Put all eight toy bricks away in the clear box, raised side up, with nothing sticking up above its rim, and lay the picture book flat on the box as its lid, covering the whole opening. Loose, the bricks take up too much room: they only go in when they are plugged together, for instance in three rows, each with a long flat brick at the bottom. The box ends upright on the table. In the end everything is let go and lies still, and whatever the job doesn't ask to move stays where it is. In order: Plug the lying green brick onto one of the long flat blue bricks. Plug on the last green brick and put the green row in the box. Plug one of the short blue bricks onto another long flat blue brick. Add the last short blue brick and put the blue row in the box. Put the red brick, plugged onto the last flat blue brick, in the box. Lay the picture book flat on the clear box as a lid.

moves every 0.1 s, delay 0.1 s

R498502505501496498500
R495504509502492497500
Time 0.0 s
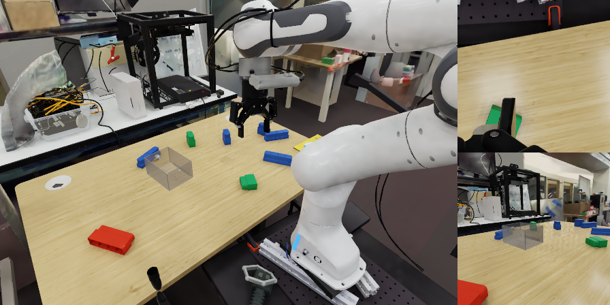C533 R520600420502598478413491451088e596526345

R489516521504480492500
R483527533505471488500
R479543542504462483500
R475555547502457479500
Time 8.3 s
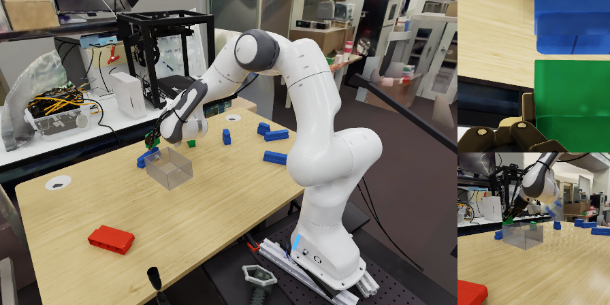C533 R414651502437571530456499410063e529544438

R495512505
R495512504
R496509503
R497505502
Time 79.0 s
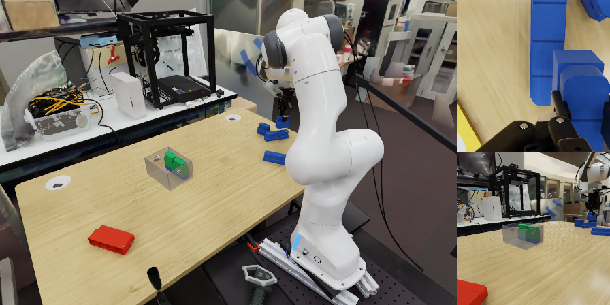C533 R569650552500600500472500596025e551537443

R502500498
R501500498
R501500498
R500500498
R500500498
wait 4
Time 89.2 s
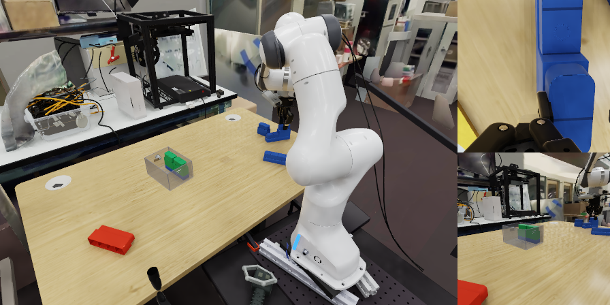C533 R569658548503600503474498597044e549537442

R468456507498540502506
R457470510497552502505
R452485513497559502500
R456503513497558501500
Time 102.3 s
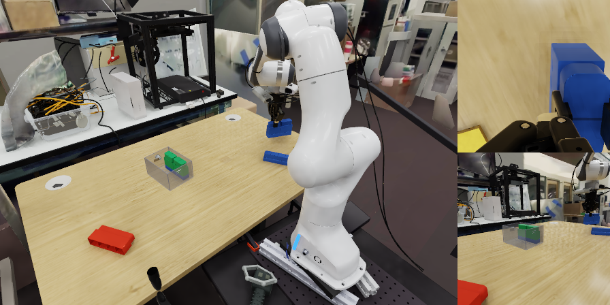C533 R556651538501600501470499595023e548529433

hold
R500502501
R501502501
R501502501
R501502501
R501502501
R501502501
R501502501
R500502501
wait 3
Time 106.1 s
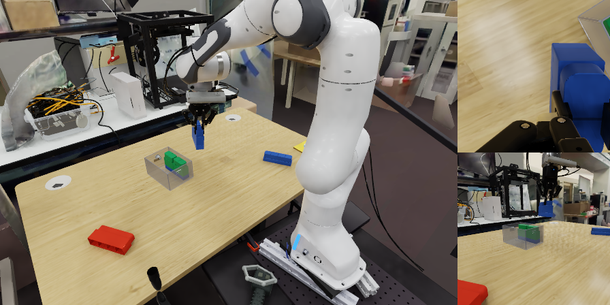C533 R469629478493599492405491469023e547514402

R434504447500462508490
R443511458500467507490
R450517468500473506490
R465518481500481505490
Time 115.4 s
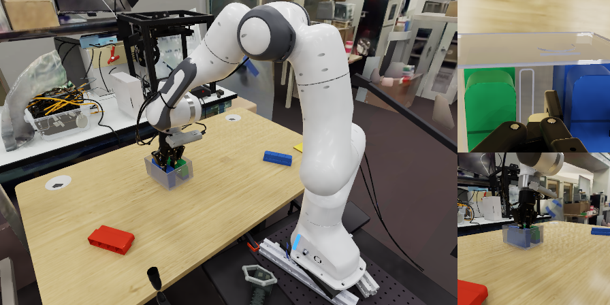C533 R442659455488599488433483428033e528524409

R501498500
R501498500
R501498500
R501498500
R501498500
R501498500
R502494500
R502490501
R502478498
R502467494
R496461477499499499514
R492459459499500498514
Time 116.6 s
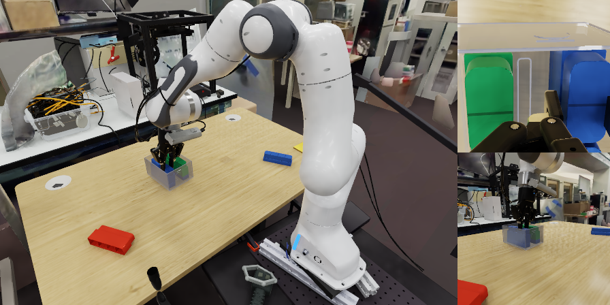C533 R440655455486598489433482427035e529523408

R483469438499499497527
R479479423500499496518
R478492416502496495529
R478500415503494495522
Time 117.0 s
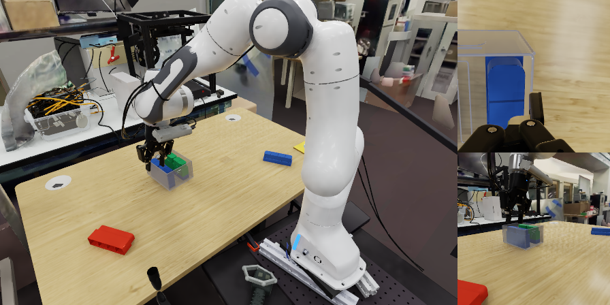C533 R432646439485598488436481426059e532520402

R478505418505491495519
R476509422507489495510
R474514425508486495500
R469519427508484495500
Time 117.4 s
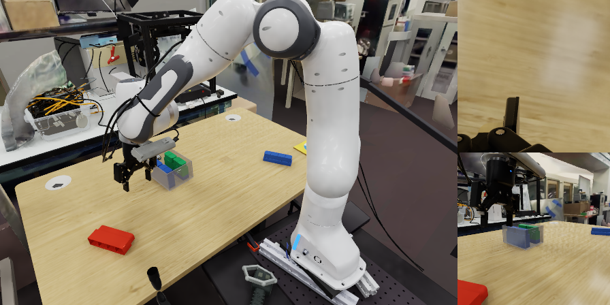C533 R425646413490599490445486418083e529520396

R466524431508483494500
R465529435507483494500
R470532448506486494500
R475532459506488493500
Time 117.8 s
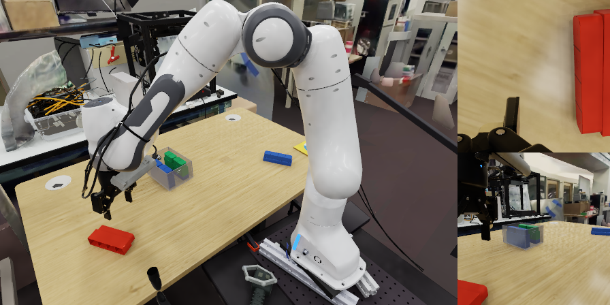C533 R416652390494600495462493408083e521524392

R483527477505493494500
R488521489504497495500
R493512498503500496500
R497506502503501497500
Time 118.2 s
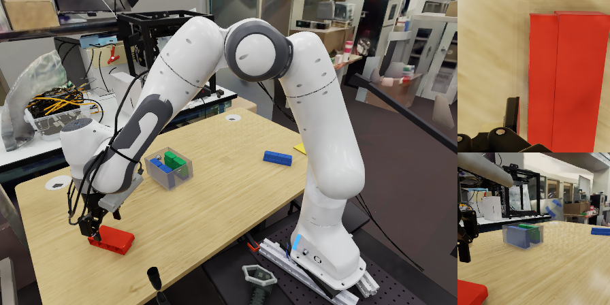C533 R411659381497600496471496404083e513530390

R499502503503501497500
R501500503503501497500
R501501503503501497500
R502501503503501497500
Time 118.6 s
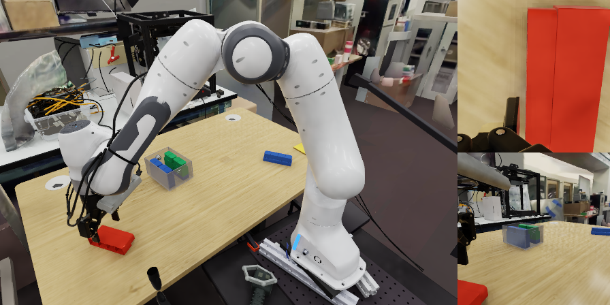C533 R410660381498600497471496404083e512531390

R501501502503501498500
R500501501502501498500
hold
hold
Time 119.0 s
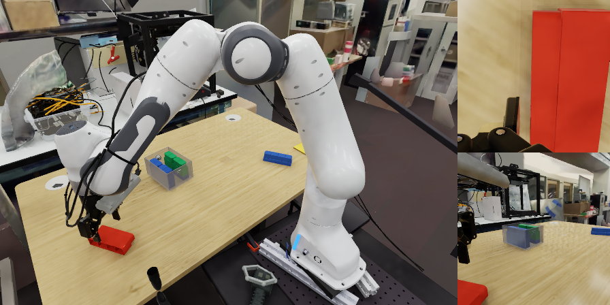C533 R411660381500600499471499404083e511531390

hold
hold
hold
hold
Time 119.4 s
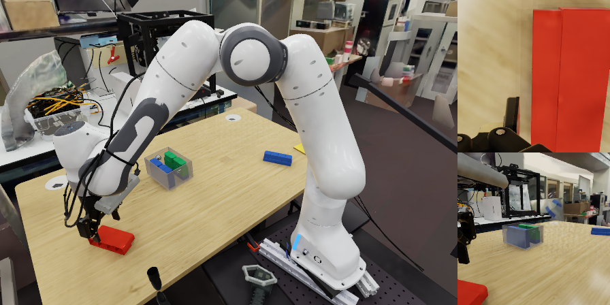C533 R411660382501600499470500404083e511532390

hold
R501504500
R501508501
R500517501500501500500
R499524502
R498528501
R495529500
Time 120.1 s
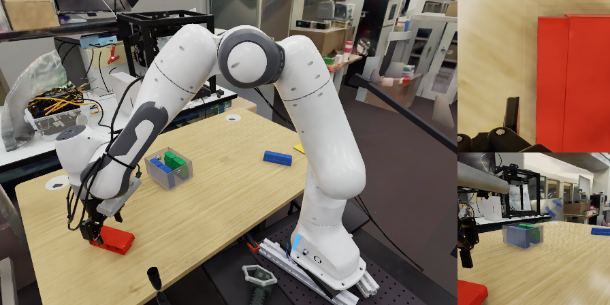C533 R412664382502600500470500405083e509533390

R494523499500501503500
R494516499500501503500
R494508499500500503500
R494503499499500503500
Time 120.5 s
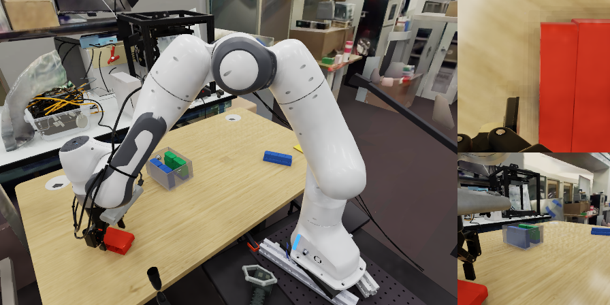C533 R412671382503600500469501405083e507536390

R494501499499500503500
R494501500499500503500
R495501500499500503500
R495501499
R497501499499500502460
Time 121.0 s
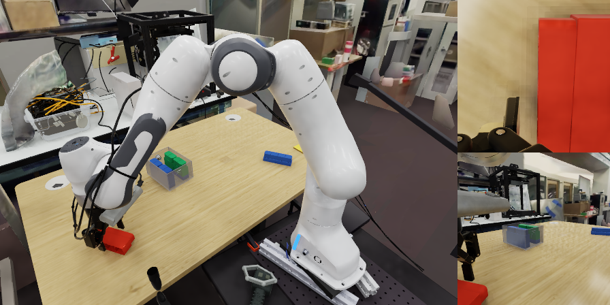C533 R411671382502600500469500405083e506537390

R499501500500500501460
R501501500500500501460
R501500500500500501460
R502500500500500500460
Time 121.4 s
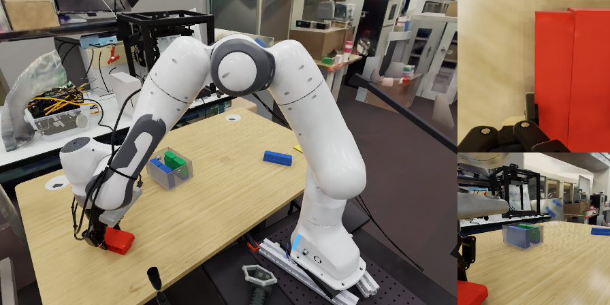C533 R410671382500600500469500405058e506537390

R503500500500500500460
R503500500500500500460
R503500500500500500460
R503500500
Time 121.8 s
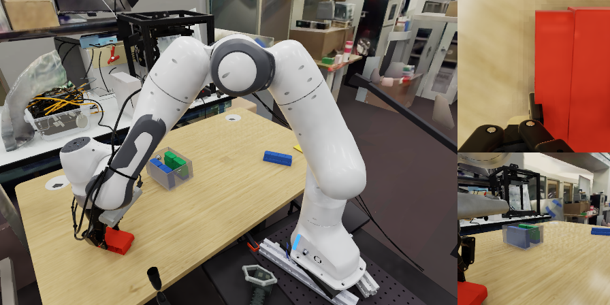C533 R410671382500600500469500405055e506537390

R503500500
R503500500
R503500500
R503496500
R503492500
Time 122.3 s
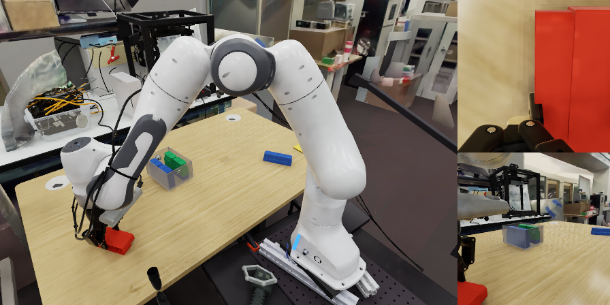C533 R410671382499600500469499405055e506537390

R505482503500493499490
R507472506500486499490
R512470513500470499490
R518471520500456499490
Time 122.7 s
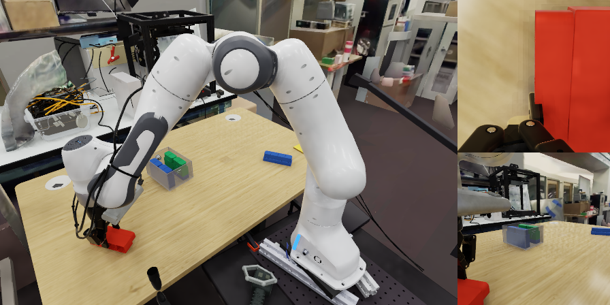C533 R411669383499600500476499403055e508535391

R522484523500450498490
R523496523500449498490
R518506516500460498490
R511511509500471499490
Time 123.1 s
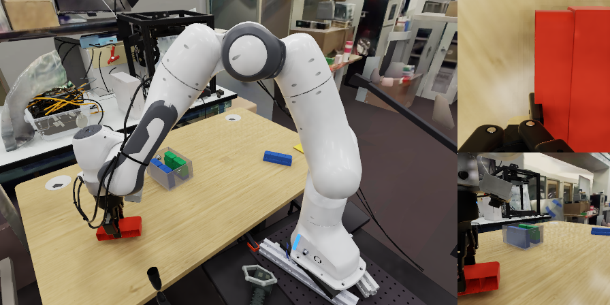C533 R417667389500600500521499402055e512532395

R503508503500483501490
R497506499500490501490
R494503498499494501490
R492500498499496501490
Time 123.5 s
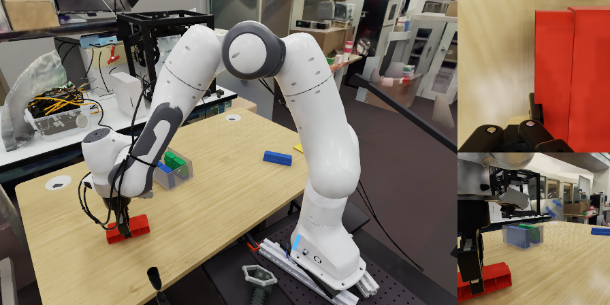C533 R421670391501600500537500407055e512532397

R491499499499497501490
R491498499499497501490
R491498499499497501490
R491499499499497501490
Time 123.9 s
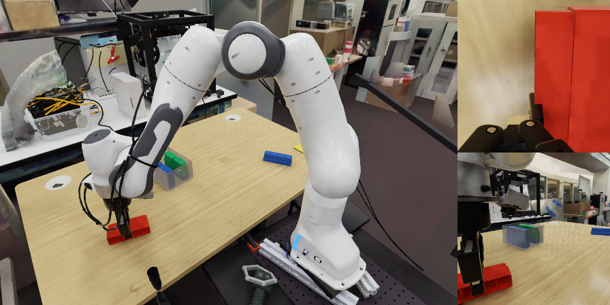C533 R421670391501600500538500407055e512532397

R491500500
R492502501
R493504501
R494505501
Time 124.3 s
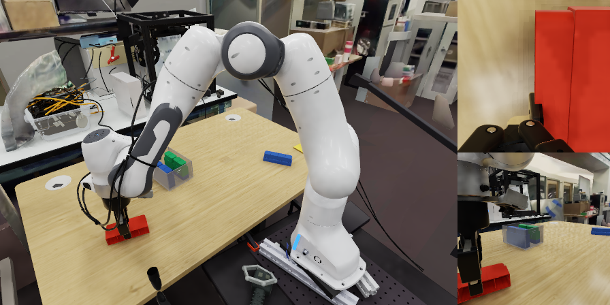C533 R420670391501600500540499408055e512532397

R495504500
R495503500
R495501500
R496501500
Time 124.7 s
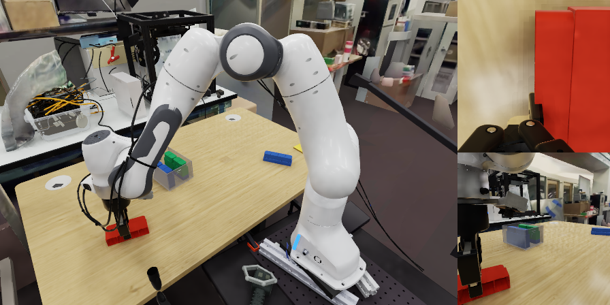C533 R419671391501600499540499408055e511533397

R496501500
R496501500
R496501500
R497501500
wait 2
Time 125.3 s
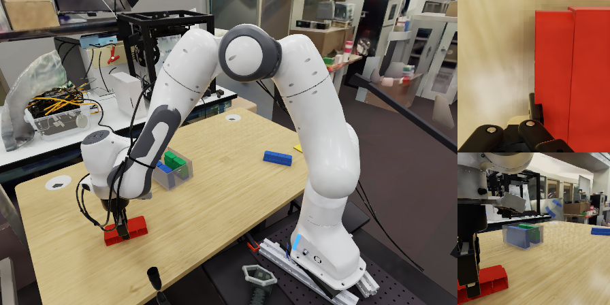C533 R418671391500600499540499408055e511533397

hold
hold
hold
R501501500500500499522
R501501500500500499522
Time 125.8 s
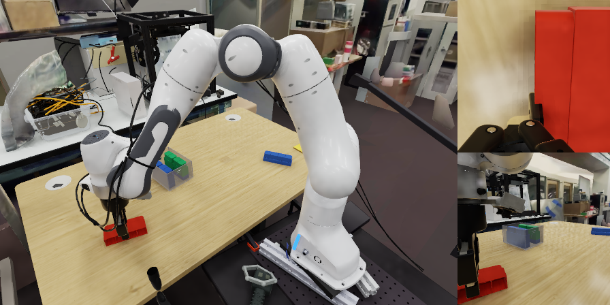C533 R418671391500600499540499408055e511533398

R501501500500500499522
R501500500500500500514
R501498501500500500505
R501496501
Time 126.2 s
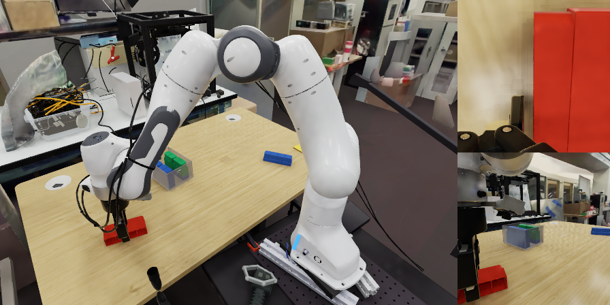C533 R418672391501600499540499408077e510534398

R501496501
R501497501
R502497501
R502497501
R502497501
R502497500
R502493500
R502489500
R503478500
R504468500499500502500
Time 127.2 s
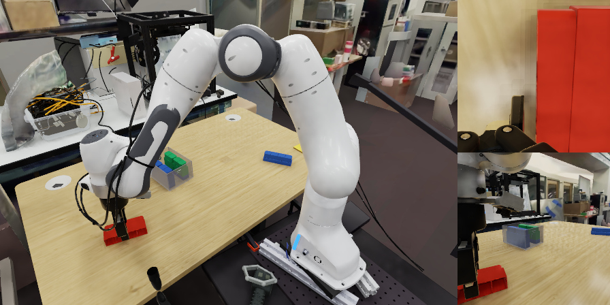C533 R418670391500600499540499408077e511533398

R508463501496500509500
R514463502493501515500
R522474505490501523506
R528486508488501529506
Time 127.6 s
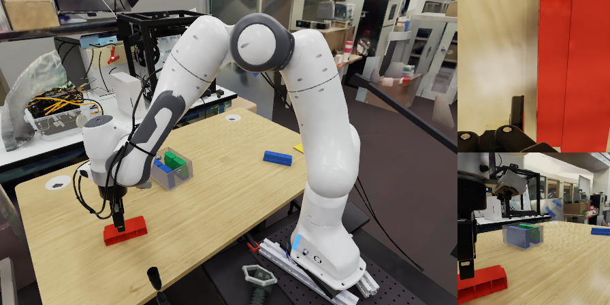C533 R417660391492600495541498409077e518528398

R530499510489501530505
R530508513491502528500
R523511512494502521500
R514512508496502516500
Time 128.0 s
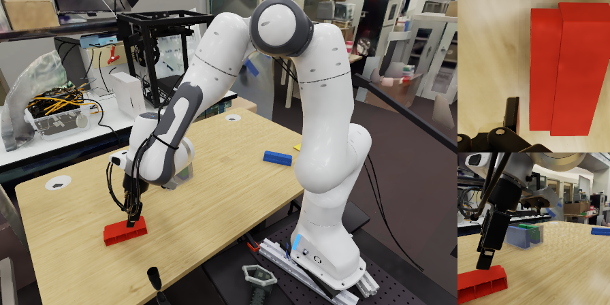C533 R423659393465592482541498409083e527523405

R504509504497502510500
R498506500497502507500
R496503498498502505500
R496501499499502504500
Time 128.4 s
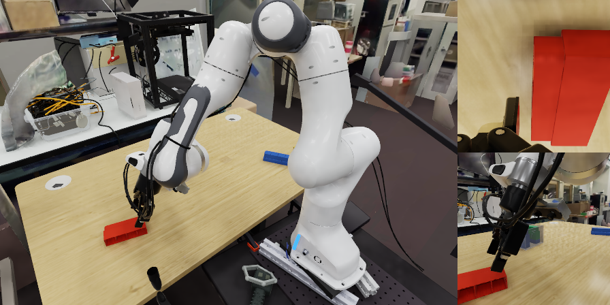C533 R426661394457588479542499409083e529525414

R497501500500502503500
R498501501500502502500
R499502501
R500502500
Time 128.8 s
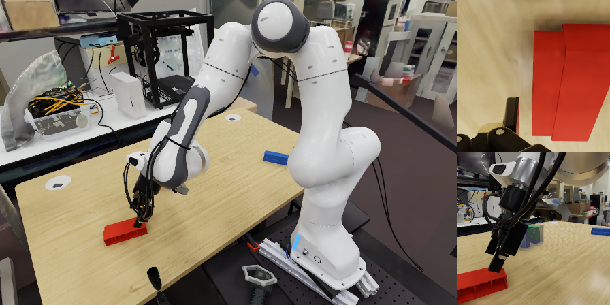C533 R426661394455587479541499409083e529526415

hold
hold
hold
hold
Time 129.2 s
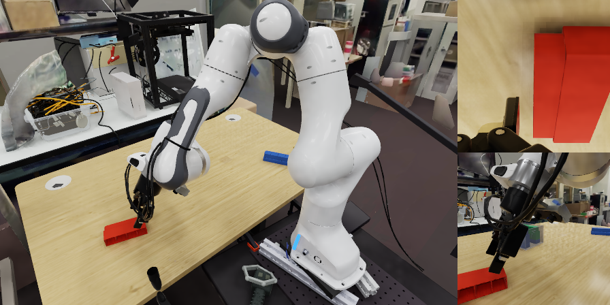C533 R426661394455587479540499408083e528527416

hold
R497503499
R496506498
R491514497
R487522497
R484525497
R482526497
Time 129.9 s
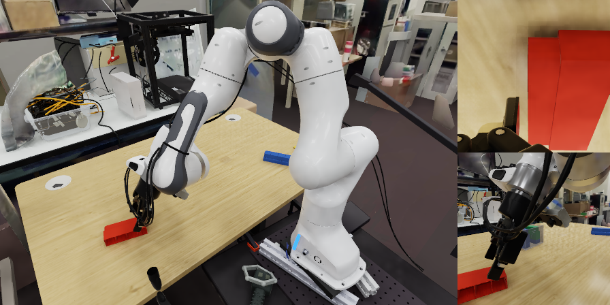C533 R425664393455587480541500409083e525528415

R484521498
R486516500
R489509502
R491505504
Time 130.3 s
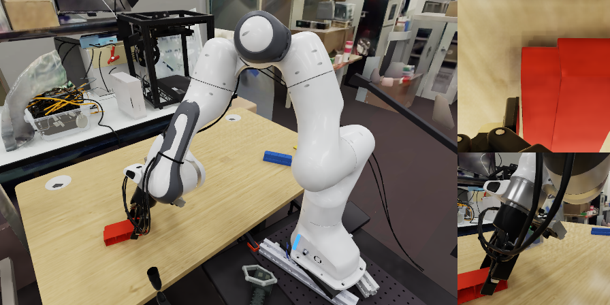C533 R422670391455587479540499409083e520533416

R493502505
R494502505
R495502504
R495502504
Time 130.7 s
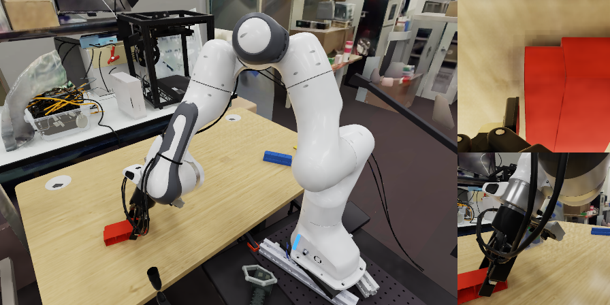C533 R422671391455587479540499408083e519533416

R495502503500500500460
R497501501500500500460
R498501500500500500460
R500501499500500500460
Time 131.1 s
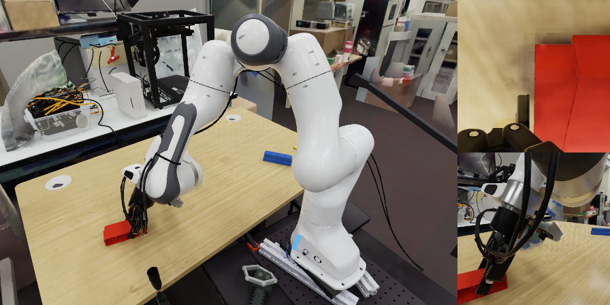C533 R420671392455587480540500408065e518534416

R500500499500500500460
R501500500500500500460
R501500500500500500460
R501500500500500500460
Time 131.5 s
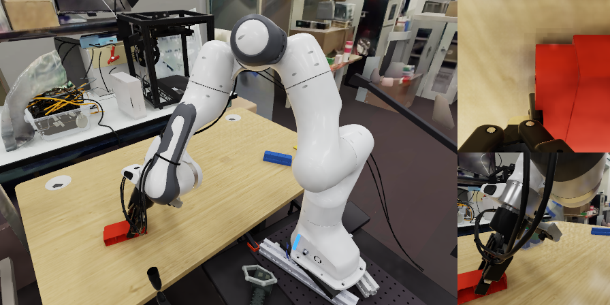C533 R420671392454587480540500408055e518534416

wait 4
R501496500
R501491500
R505478502498501496490
R509464505497503493490
R520453512494506482490
R531446520492510474490
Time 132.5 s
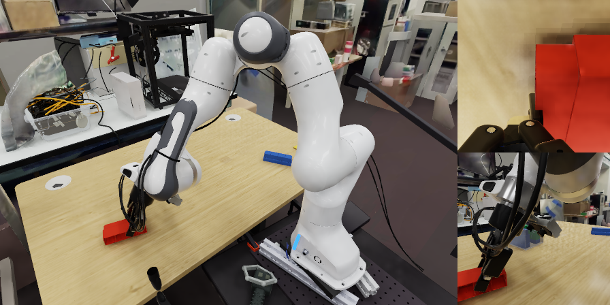C533 R421668392457588478540496408055e521532415

R541448526491514465490
R548452529491518460490
R552461530493520456490
R552469530494520454490
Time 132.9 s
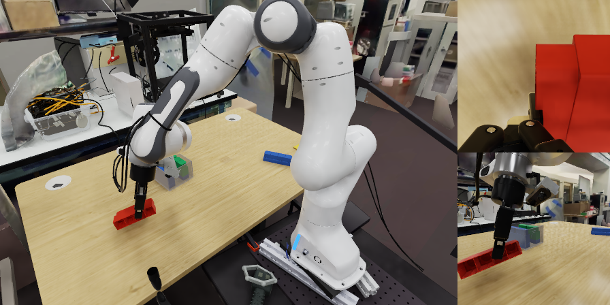C533 R431656399485595472525476406055e530522407

R550477529496520452490
R547482529497520452490
R543488528499519451490
R540492528500518451490
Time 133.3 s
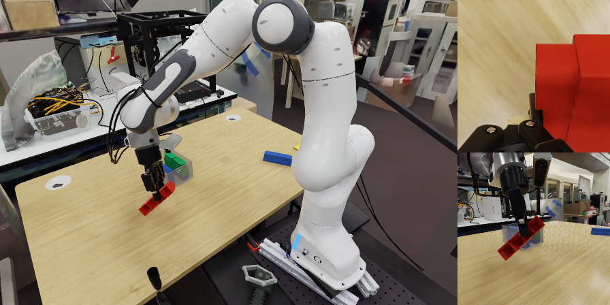C533 R448649409525591468494468405055e529523408

R538497528503517450490
R537500528504516450490
R532505525506513454490
R528509523506511458490
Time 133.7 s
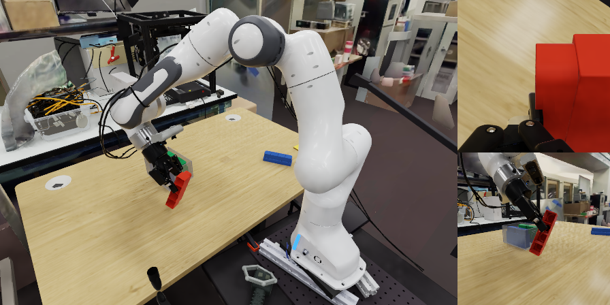C533 R463648418559572463466480408055e519534417

R517513516506507469490
R508514510504505478490
R500509505503503487490
R497502502502502492490
